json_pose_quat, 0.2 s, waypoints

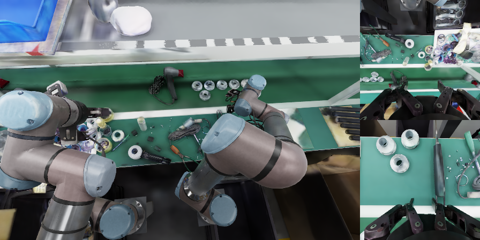R 497 -420 75, -1 0 -100, 0 100 0, 54. L 375 271 407, 44 3 -90, 0 100 3, 87. Camera 73 -3 968, 41 -8 -91, -9 -99 5
{"right": {"position": [0.497, -0.420, 0.075], "rotation": [0.003, 0.000, -1.000, -0.002], "gripper": 0.054}, "left": {"position": [0.375, 0.271, 0.407], "rotation": [0.226, 0.004, 0.974, 0.014], "gripper": 0.087}}

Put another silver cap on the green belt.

{"right": {"position": [0.410, -0.481, 0.078], "rotation": [0.000, 0.001, -1.000, 0.000]}}
